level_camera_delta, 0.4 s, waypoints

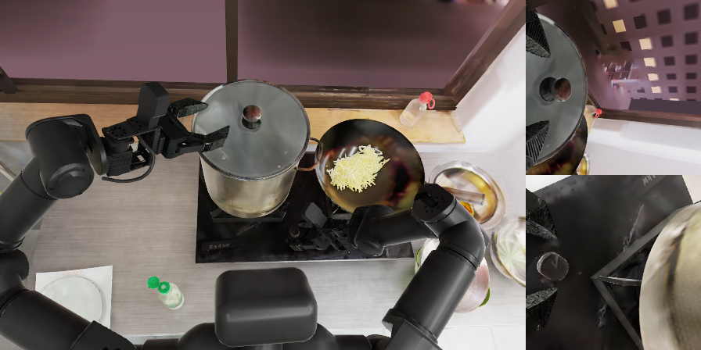R 188 1214 412, -47 83 30, 55 0 84, 58. L -51 695 504, 69 38 62, 67 -1 -74, 74. Camera 1347, 6 89 46, 100 -7 0

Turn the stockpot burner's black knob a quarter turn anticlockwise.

R512442469501500500501 L500501500501500500501
